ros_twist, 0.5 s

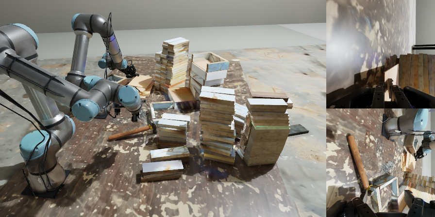R 351 -3 224, -10 76 -64, -8 64 77, 77. L 148 827 47, 88 -11 -45, 45 -5 89, 12. Camera 613 -978 819, -12 85 -51, 99 14 0

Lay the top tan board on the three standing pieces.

right_twist: {linear: {x: 0.000, y: 0.000, z: 0.000}, angular: {x: 0.00, y: 0.00, z: 0.00}}
right_gripper: {position: 0.076}
left_twist: {linear: {x: 0.014, y: -0.001, z: 0.056}, angular: {x: 0.00, y: 0.00, z: 0.00}}
left_gripper: {position: 0.000}
